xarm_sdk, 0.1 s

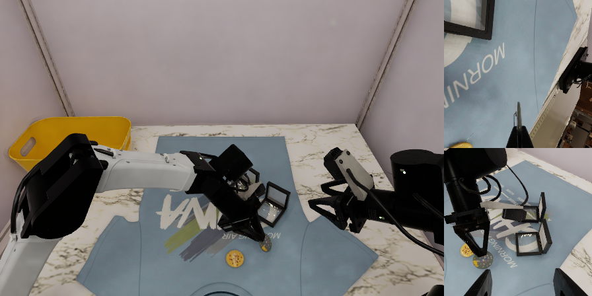R 210 -211 203, 60 64 -48, 74 -67 2, 54. L 205 -95 67, -30 -65 -69, -28 -64 72, 3. Camera -156 3 642, 77 -1 -64, -1 -100 1
right.set_servo_cartesian([210.2, -211.3, 202.7, 177.7, -61.5, 49.6])
right.set_gripper_position(483)
left.set_servo_cartesian([205.1, -94.8, 67.2, 133.8, 0.6, -24.2])
left.set_gripper_position(23)

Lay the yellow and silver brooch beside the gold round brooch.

right.set_servo_cartesian([207.2, -218.5, 193.6, 179.8, -58.9, 46.1])
right.set_gripper_position(505)
left.set_servo_cartesian([208.4, -95.9, 54.7, 135.7, 1.3, -23.6])
left.set_gripper_position(0)
